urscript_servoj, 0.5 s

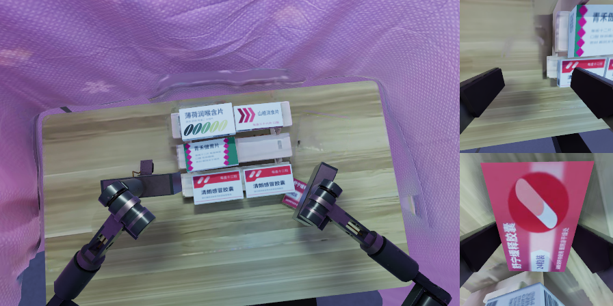R joints -81 94 -138 96 3 -105 -10, 401 -188 22, 2 -2 -100, -85 53 -3, 77. L joints -110 -91 134 -110 -11 112 -48, 466 197 167, 19 -11 -97, -2 -99 11, 80. Camera 323 35 1099, 21 -2 -98, -10 -99 0
servoj([-1.4088, 1.6358, -2.3999, 1.6837, 0.0463, -1.8394, -0.1693]) # right
rq_move(10) # right
servoj([-1.9265, -1.5902, 2.3391, -1.9142, -0.1892, 1.9575, -0.8454]) # left
rq_move(0) # left

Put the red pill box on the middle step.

servoj([-1.3988, 1.6380, -2.3798, 1.6701, 0.0727, -1.8467, -0.1830]) # right
rq_move(31) # right
servoj([-1.9221, -1.5906, 2.3411, -1.9135, -0.1899, 1.9556, -0.8449]) # left
